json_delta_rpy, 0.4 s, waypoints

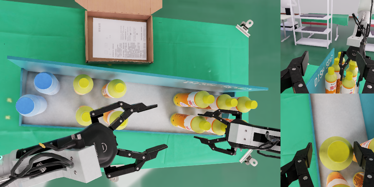R 377 -189 217, 12 56 -82, 97 -22 0, 65. L 411 24 448, 22 -97 0, -97 -22 -1, 75. Camera 464 180 889, 2 -26 -96, -3 -96 26

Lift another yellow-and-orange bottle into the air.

{"right": {"position": {"x": 0.7, "y": 44.0, "z": 20.1}, "rotation": {"roll": 10.6, "pitch": -2.4, "yaw": -4.1}, "grip": 0.61}, "left": {"position": {"x": 0.2, "y": 0.1, "z": -0.1}, "rotation": {"roll": 0.0, "pitch": -0.1, "yaw": 0.0}, "grip": 0.71}}
